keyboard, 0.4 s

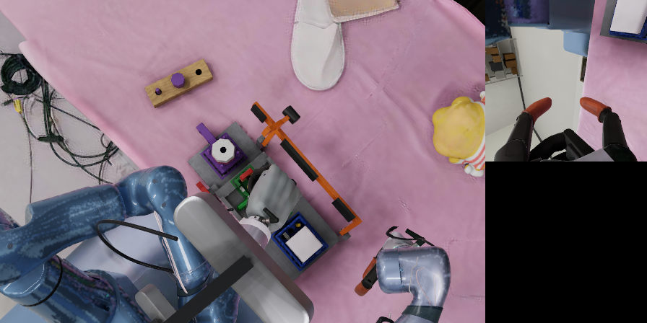R 204 1166 -31, -43 62 -66, 43 78 46, 39, tips 28 99 120, 23 131 140, 4 69 73, -14 77 68, -33 79 67. L 44 1277 123, -24 96 13, 67 7 74, 28, tips -18 95 116, -3 121 149, 7 71 81, 25 77 72, 45 80 77. Camera 1374, 0 99 15, 100 0 0

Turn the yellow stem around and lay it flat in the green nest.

R> z6 thumb 0 -1 1 index 0 1 0 L> a1 s1 q1 x28
